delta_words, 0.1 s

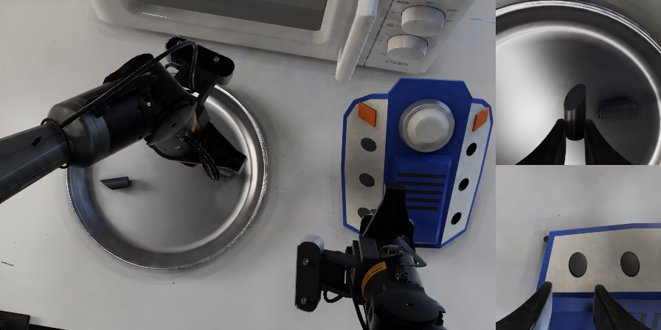R 147 809 106, 8 85 52, 8 -53 85, 29. L -72 831 215, 7 100 6, 88 -3 -47, 12. Camera 893, 0 98 22, 100 0 0

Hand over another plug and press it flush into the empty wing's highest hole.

R right 10 up 5 near 9 tipnear 6 cw 10 tipleft 4 open 1 L right 9 up 18 near 10 tipnear 2 cw 11 tipright 4 close 4
